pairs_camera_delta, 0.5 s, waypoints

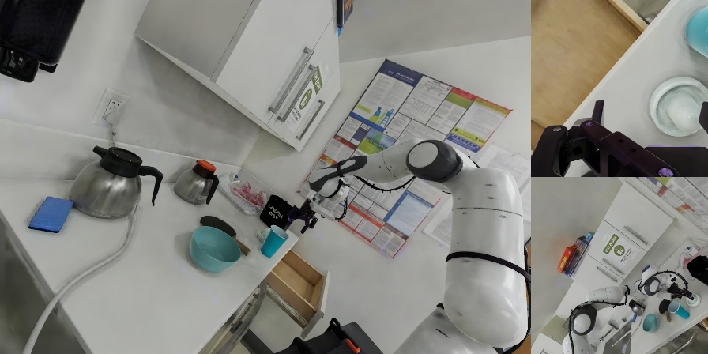R 141 256 1040, -54 83 14, -81 -46 -36, 89. Camera 431, 53 -83 -15

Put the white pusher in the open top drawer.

position x=-96 y=-24 z=+31 rotation rx=+0.6 ry=+8.3 rz=+1.7
